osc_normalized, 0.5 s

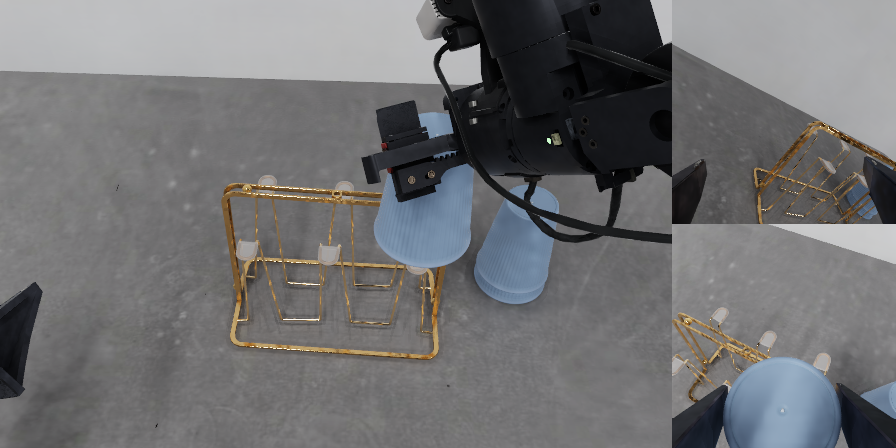R 334 -75 297, 69 34 -64, 44 -90 0, 60. L 219 249 213, 96 -28 -9, -19 -80 57, 88. Camera -50 -21 604, 69 4 -72, 5 -100 0

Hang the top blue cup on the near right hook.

[0.016, 0.014, -0.366, -0.004, 0.004, 0.003, 0.31, 0.000, 0.000, 0.000, 0.000, 0.000, 0.000, -1.00]
